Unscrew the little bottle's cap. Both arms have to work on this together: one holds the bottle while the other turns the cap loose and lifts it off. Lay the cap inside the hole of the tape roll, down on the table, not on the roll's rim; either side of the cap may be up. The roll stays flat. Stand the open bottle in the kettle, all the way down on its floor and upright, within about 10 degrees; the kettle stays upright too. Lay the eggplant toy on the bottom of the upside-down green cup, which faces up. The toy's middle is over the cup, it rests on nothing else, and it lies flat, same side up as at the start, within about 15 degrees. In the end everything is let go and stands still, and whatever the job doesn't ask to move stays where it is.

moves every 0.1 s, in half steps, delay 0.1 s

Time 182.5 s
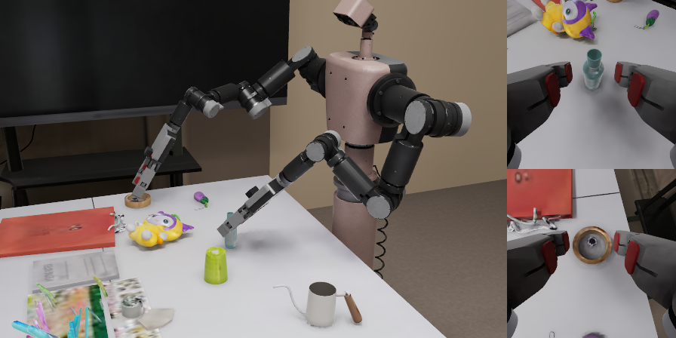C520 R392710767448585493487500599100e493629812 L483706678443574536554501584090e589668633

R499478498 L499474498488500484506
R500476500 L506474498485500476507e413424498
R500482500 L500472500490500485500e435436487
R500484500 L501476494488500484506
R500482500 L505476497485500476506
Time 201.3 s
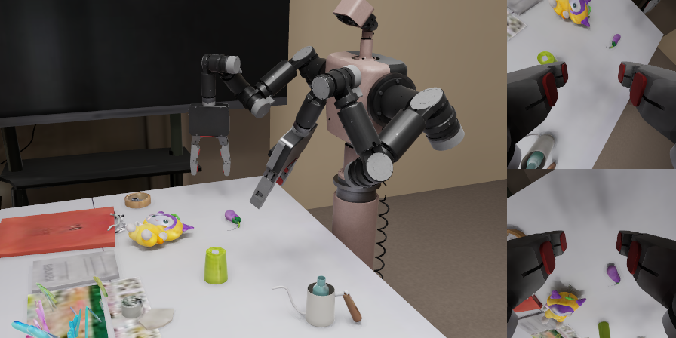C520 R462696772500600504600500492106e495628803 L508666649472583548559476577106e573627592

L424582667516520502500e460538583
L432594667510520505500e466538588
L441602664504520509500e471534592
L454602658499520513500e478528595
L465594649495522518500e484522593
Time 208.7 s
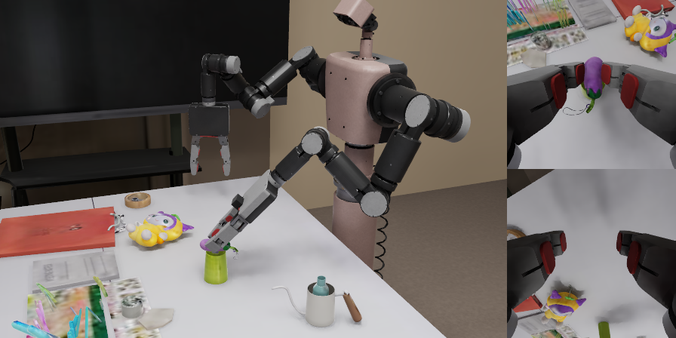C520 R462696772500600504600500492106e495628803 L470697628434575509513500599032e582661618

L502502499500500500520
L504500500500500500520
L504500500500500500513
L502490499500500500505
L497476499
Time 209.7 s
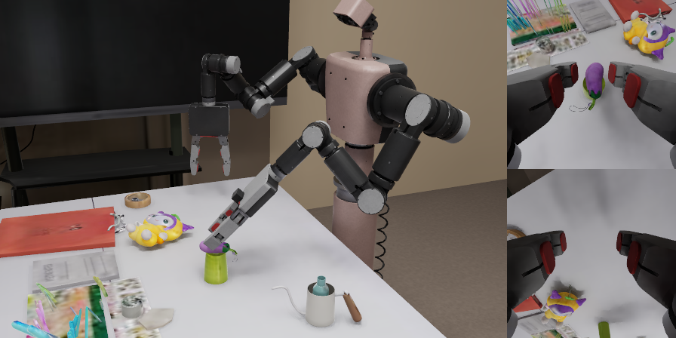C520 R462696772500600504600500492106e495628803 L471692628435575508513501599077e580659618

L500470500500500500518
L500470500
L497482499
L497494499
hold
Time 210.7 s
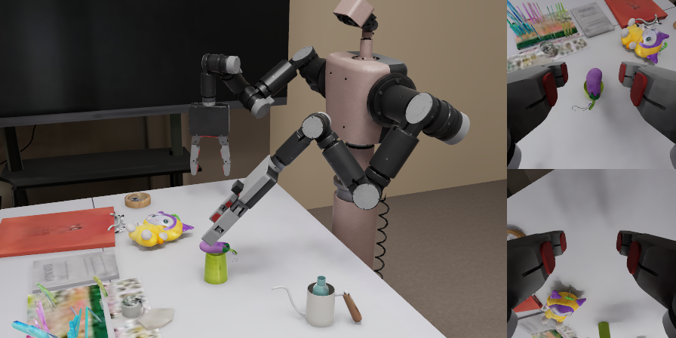C520 R462696772500600504600500492106e495628803 L470687627435575508513500599106e576656617

hold
hold
hold
hold
hold
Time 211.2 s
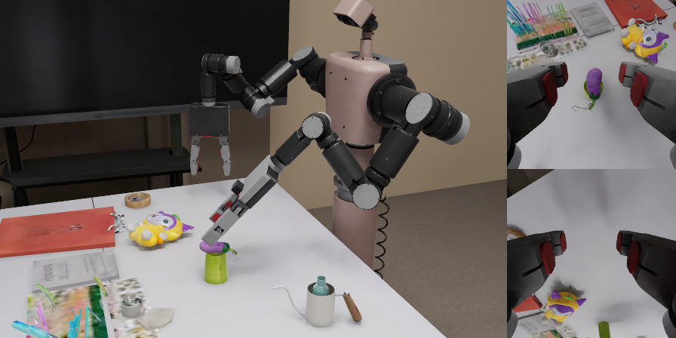C520 R462696772500600504600500492106e495628803 L470686627435575508513500599106e576656617

hold
hold
hold
hold
hold
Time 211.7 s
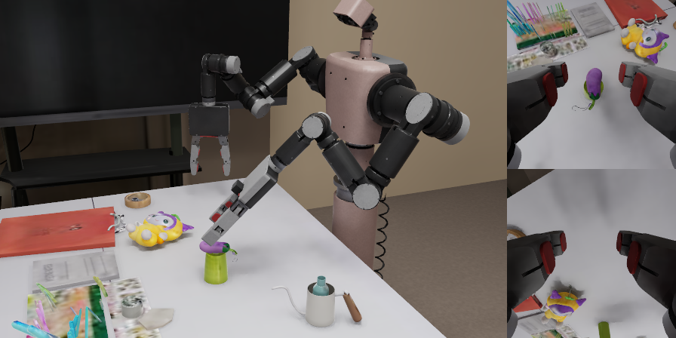C520 R462696772500600504600500492106e495628803 L470686627435575508513500599106e576656617

done
